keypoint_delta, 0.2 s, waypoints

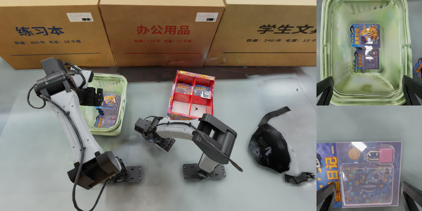R 28 843 270, 15 97 18, 80 -1 -60, 89. L -272 574 355, 2 90 43, 100 0 -5, 96. Camera 867, 1 87 49, 100 -1 0

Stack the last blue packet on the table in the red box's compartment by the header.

R498501501505500496496500503 L500500500505500500496500500
